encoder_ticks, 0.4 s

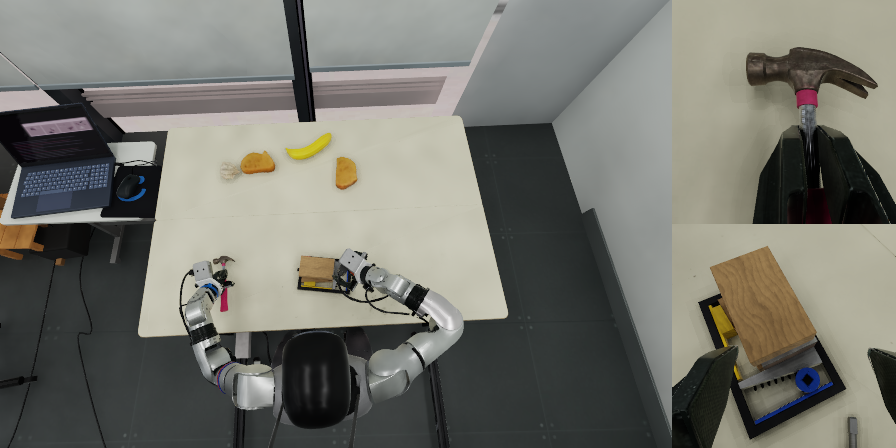R joints -56 -69 60 -20 73 34 4, 297 -67 125, 44 61 -66, 81 -59 -1, 76. L joints -19 41 17 15 -37 60 -18, 319 310 52, 68 -10 -72, 13 -96 26, 9. Camera 68 -35 1104, 35 -2 -94, -7 -100 0
1413,1258,2726,1823,2882,2432,2093,76,1830,2516,2243,2217,1625,2733,1844,9

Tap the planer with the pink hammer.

1529,1139,2679,1693,3040,2374,1853,77,1792,2520,2289,2170,1495,2927,1800,0
